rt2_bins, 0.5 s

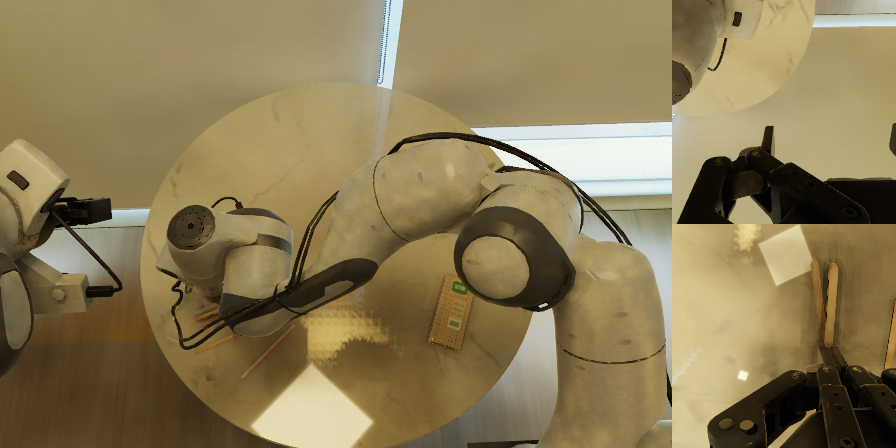R 339 213 23, -1 0 -100, -93 -37 1, 4. L 354 365 411, 52 0 -85, -1 100 0, 87. Camera -10 29 1117, 42 -2 -91, -4 -100 0

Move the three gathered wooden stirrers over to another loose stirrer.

0 128 128 128 128 128 128 255 128 128 128 128 128 128 0
